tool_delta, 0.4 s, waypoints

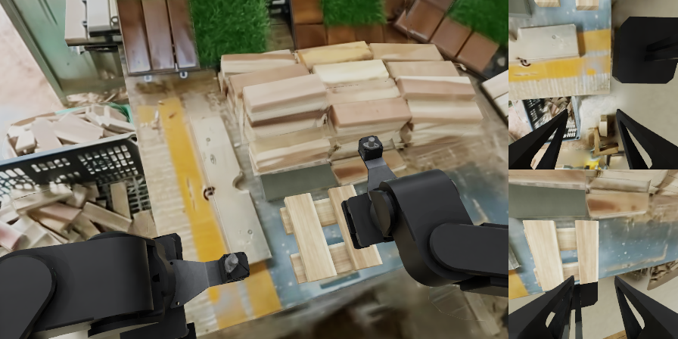R 245 481 164, 20 96 19, 95 -24 21, 61. L -47 468 51, 19 98 5, 24 0 -97, 72. Camera 583, 11 89 45, 99 -12 0

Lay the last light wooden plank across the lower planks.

R497503495499501499502 L500500500500500500501
